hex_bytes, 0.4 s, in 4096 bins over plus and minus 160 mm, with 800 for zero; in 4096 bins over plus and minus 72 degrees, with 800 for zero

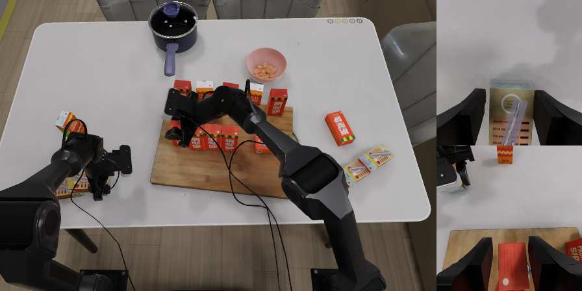R -127 747 412, -69 72 9, 13 -1 99, 39. L -325 833 288, -15 99 -1, 15 1 -99, 54. Camera 863, 0 90 43, 100 0 0

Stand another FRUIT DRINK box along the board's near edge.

87D79E67278C7DF77554D7F27F97A882780A7F68F9
